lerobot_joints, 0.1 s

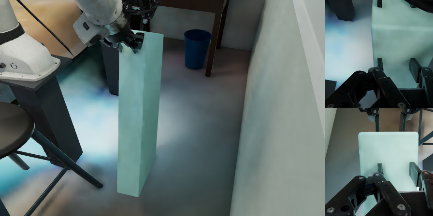R joints -123 -71 -92 -136 -114 100 -78, -394 130 688, -8 58 -81, 99 12 -1, 44. L joints 57 -12 118 -144 58 121 33, -407 221 655, 8 -61 -79, -99 -14 1, 44. Camera -727 825 1011, 23 -70 -67, -95 -32 1
{"right_j1.pos": -123.3, "right_j2.pos": -71.4, "right_j3.pos": -91.8, "right_j4.pos": -135.6, "right_j5.pos": -114.3, "right_j6.pos": 100.0, "right_j7.pos": -77.7, "right_grip.pos": 50, "left_j1.pos": 56.8, "left_j2.pos": -11.5, "left_j3.pos": 118.1, "left_j4.pos": -144.4, "left_j5.pos": 58.5, "left_j6.pos": 120.6, "left_j7.pos": 32.8, "left_grip.pos": 50}

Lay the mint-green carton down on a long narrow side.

{"right_j1.pos": -121.6, "right_j2.pos": -71.4, "right_j3.pos": -91.5, "right_j4.pos": -135.8, "right_j5.pos": -113.1, "right_j6.pos": 98.3, "right_j7.pos": -75.7, "right_grip.pos": 50, "left_j1.pos": 57.8, "left_j2.pos": -11.3, "left_j3.pos": 118.5, "left_j4.pos": -144.5, "left_j5.pos": 59.2, "left_j6.pos": 121.2, "left_j7.pos": 34.0, "left_grip.pos": 50}
